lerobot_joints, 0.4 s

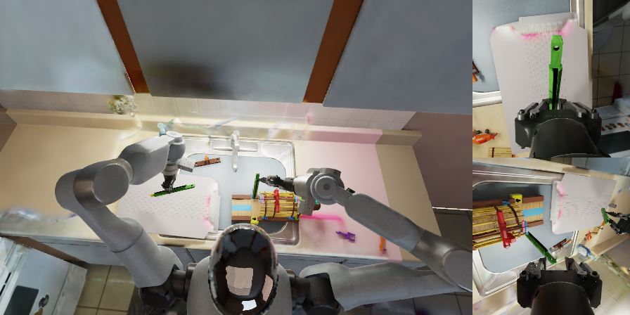R joints -87 -29 69 132 2 20 -33, 381 -75 286, 40 58 -71, -9 80 59, 37. L joints 91 68 -36 -110 -60 15 59, 369 311 172, -9 18 -98, -99 10 11, 19. Camera -95 11 1228, 52 3 -85, 6 -100 1
{"right_j1.pos": -87.4, "right_j2.pos": -29.1, "right_j3.pos": 69.0, "right_j4.pos": 132.3, "right_j5.pos": 2.2, "right_j6.pos": 20.3, "right_j7.pos": -33.0, "right_grip.pos": 37, "left_j1.pos": 90.9, "left_j2.pos": 68.5, "left_j3.pos": -35.6, "left_j4.pos": -109.9, "left_j5.pos": -60.0, "left_j6.pos": 15.4, "left_j7.pos": 59.5, "left_grip.pos": 19}

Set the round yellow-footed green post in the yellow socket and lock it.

{"right_j1.pos": -89.7, "right_j2.pos": -30.2, "right_j3.pos": 71.2, "right_j4.pos": 132.7, "right_j5.pos": -4.8, "right_j6.pos": 23.5, "right_j7.pos": -27.0, "right_grip.pos": 37, "left_j1.pos": 91.8, "left_j2.pos": 67.9, "left_j3.pos": -39.5, "left_j4.pos": -108.5, "left_j5.pos": -66.9, "left_j6.pos": 16.3, "left_j7.pos": 62.7, "left_grip.pos": 0}
